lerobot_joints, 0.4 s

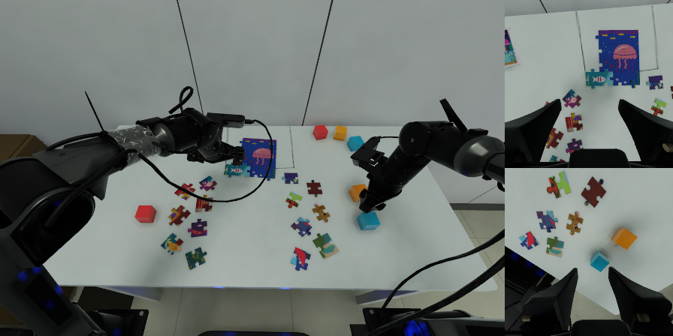R joints 2 87 -56 1 62 -40, 267 -296 127, -2 0 -100, 67 -74 -1, 52. L joints -31 111 -84 12 47 -31, 407 100 122, 34 -6 -94, -14 -99 1, 98. Camera 9 0 617, 60 1 -80, 0 -100 -1
{"right_j1.pos": 2.3, "right_j2.pos": 87.3, "right_j3.pos": -56.0, "right_j4.pos": 0.8, "right_j5.pos": 61.6, "right_j6.pos": -39.8, "right_grip.pos": 52, "left_j1.pos": -30.6, "left_j2.pos": 111.1, "left_j3.pos": -83.5, "left_j4.pos": 12.5, "left_j5.pos": 46.7, "left_j6.pos": -31.3, "left_grip.pos": 99}

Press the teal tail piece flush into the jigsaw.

{"right_j1.pos": 2.3, "right_j2.pos": 87.3, "right_j3.pos": -56.0, "right_j4.pos": 0.8, "right_j5.pos": 61.6, "right_j6.pos": -39.8, "right_grip.pos": 51, "left_j1.pos": -30.6, "left_j2.pos": 111.3, "left_j3.pos": -83.4, "left_j4.pos": 12.7, "left_j5.pos": 46.8, "left_j6.pos": -31.4, "left_grip.pos": 100}
